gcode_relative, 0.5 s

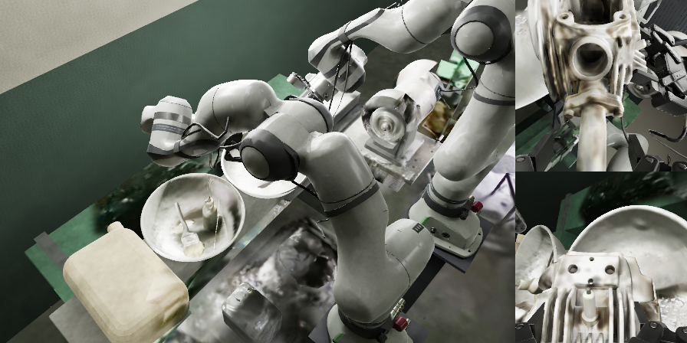R 530 -82 180, 32 68 -66, 14 -73 -67, 75. L 509 41 227, -65 -68 -33, 28 -62 73, 73. Camera -53 671 1070, 44 -48 -76, -74 -67 0

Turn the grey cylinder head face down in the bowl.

T1 G91 G1 X0.0 Y0.0 Z0.0 A0.0 B0.0 C0.0 S35.1
T2 G91 G1 X-6.8 Y-7.5 Z-3.2 A0.1 B0.2 C0.0 S6.0
